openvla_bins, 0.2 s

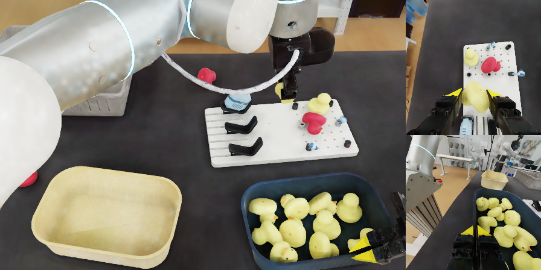R 248 189 671, -76 46 46, -13 -80 58, 5. L 167 -90 874, 14 55 82, 6 83 -56, 44. Camera 683, -1 -67 -75

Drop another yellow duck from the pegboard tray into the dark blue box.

128 128 128 128 128 128 0 128 128 128 128 128 128 0
